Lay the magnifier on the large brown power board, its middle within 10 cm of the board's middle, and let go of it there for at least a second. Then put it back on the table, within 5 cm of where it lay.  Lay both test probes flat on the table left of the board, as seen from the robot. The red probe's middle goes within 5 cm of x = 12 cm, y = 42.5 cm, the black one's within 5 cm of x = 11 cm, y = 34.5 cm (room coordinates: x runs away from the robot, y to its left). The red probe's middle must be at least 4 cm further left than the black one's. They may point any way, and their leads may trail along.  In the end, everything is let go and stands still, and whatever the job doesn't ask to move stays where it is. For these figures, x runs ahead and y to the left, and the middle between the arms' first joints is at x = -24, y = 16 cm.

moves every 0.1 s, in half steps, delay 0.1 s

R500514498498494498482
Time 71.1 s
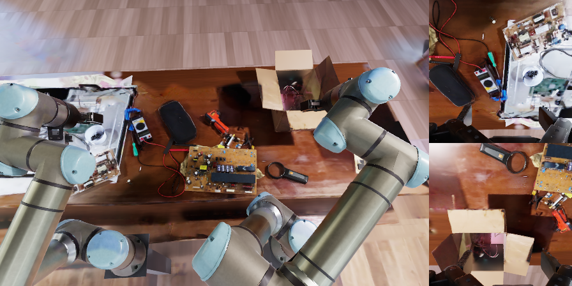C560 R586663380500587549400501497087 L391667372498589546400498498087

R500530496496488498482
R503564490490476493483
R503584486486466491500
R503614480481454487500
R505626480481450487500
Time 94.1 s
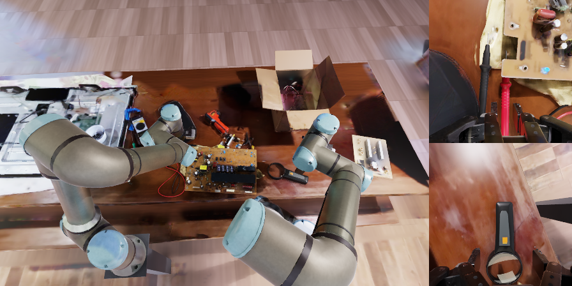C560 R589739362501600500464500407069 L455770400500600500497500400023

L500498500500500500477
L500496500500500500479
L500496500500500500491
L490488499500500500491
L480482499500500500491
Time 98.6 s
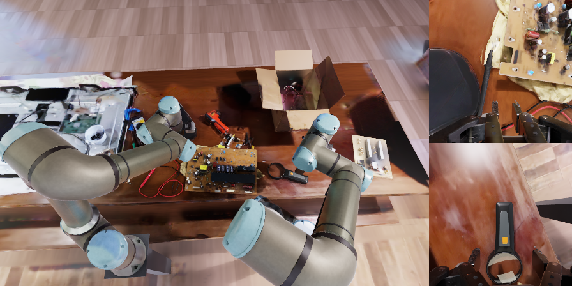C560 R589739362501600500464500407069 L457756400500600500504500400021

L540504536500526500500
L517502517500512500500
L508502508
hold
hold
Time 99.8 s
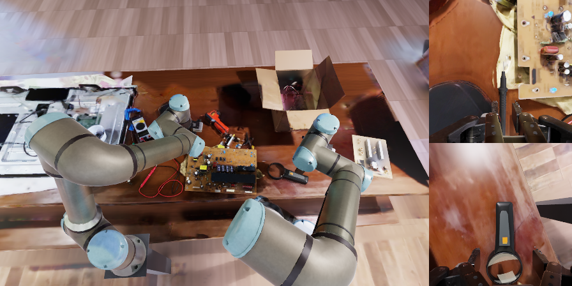C560 R589739362501600500464500407069 L464763406500600500489500401021

L498530498
L500526500
L500516500
L500508500
hold
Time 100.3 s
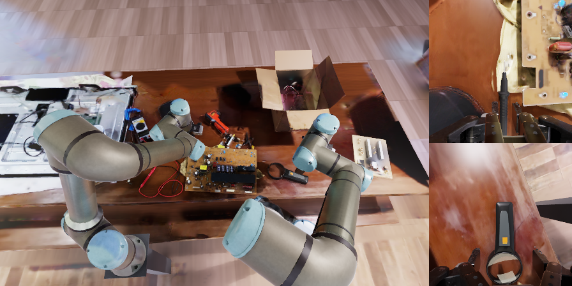C560 R589739362501600500464500407069 L464769406500600500489500401021

hold
hold
L498500500500500502479
L500500500500500502479
L500500500500500502480
L502498500500500500492
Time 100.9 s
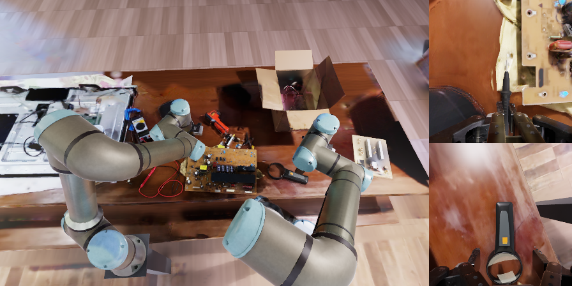C560 R589739362501600500464500407069 L463769406499600500489500401009

L498494498500492500492
L494488496500484500492
L483468489500468500492
L471452484500460500492
L460452466500452500492
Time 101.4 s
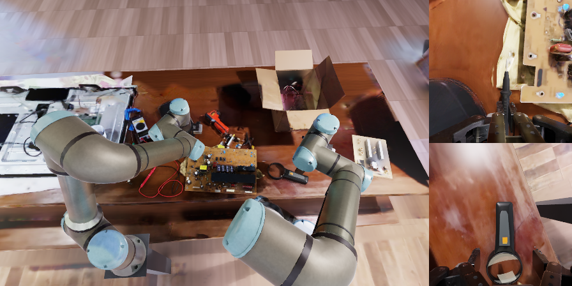C560 R589739362501600500464500407069 L461765404499600500505500400009

L455464449500450500492
L446482417500444500492
L439492399500438500492
L436498382500434500492
L434500380500432500492
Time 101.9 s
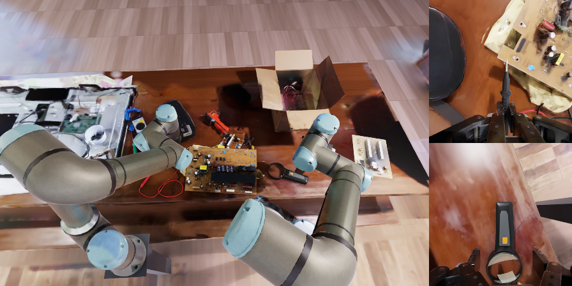C560 R589739362501600500464500407069 L450761389499600499543500410009

L440500387500436500492
L444500397500442500492
L458504422500454500492
L467510440502462500492
L484524467502478500492
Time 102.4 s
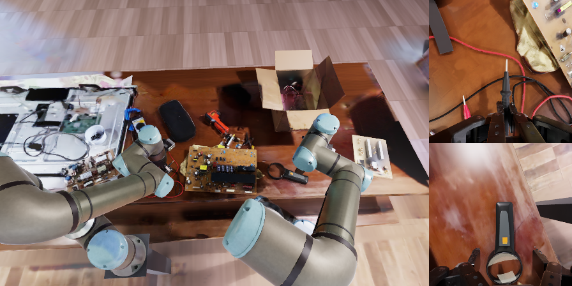C560 R589739362501600500464500407069 L437762365499600499580500439009

L489530479500490500492
L496534494
L496532496
L498520498
L498508498
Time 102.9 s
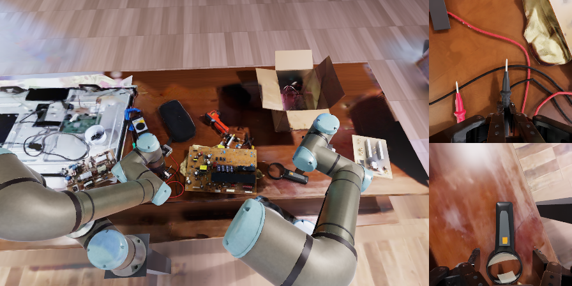C560 R589739362501600500464500407069 L436768363499600499582500443009

hold
hold
hold
L500500500500500500525
L500500500500500500525
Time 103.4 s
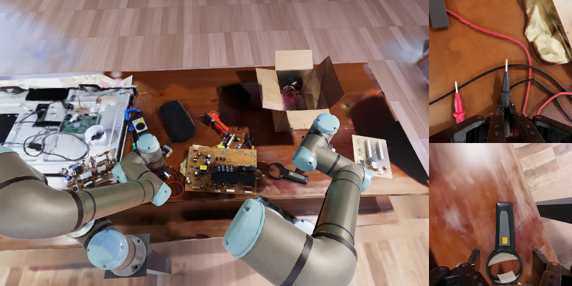C560 R589739362501600500464500407069 L436768362499600499582500443009

L500498500500500500525
L500498500500500500514
L500486500
L500474502
L502444502
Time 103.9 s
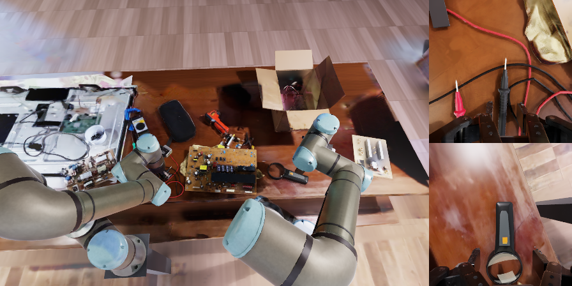C560 R589739362501600500464500407069 L436767362499600499582500443034

L500426502
L502402502
L500396500
L502404500
L500418500
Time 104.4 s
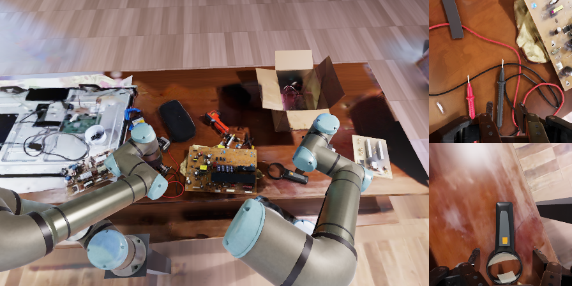C560 R589739362501600500464500407069 L436746362499600499582500443034

L502444502
L500458502
L500482500
L500490500
hold
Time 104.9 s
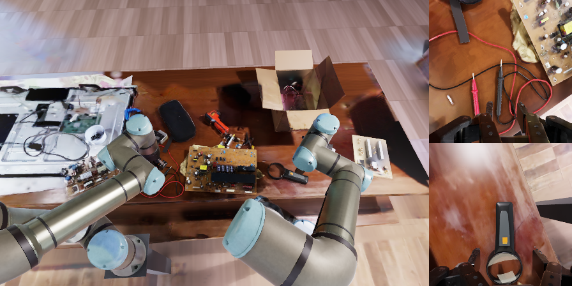C560 R589739362501600500464500407069 L436738362499600499582500443034

hold
hold
hold
hold
hold
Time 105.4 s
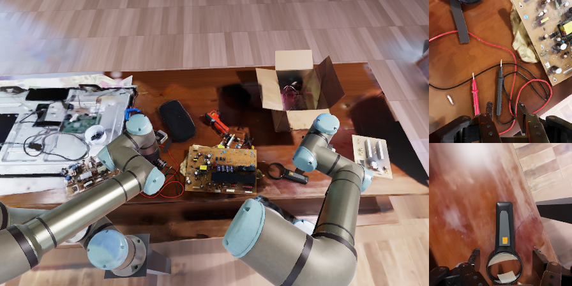C560 R589739362501600500464500407069 L436738362499600499582500443034

hold
hold
hold
hold
hold
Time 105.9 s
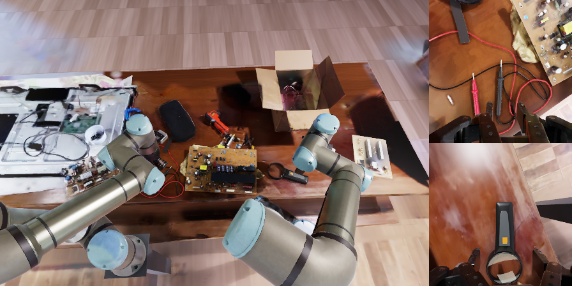C560 R589739362501600500464500407069 L436738362499600499582500443034

hold
hold
hold
hold
hold
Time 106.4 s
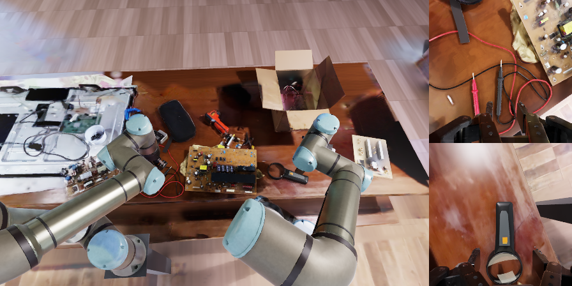C560 R589739362501600500464500407069 L436738362499600499582500443034

done
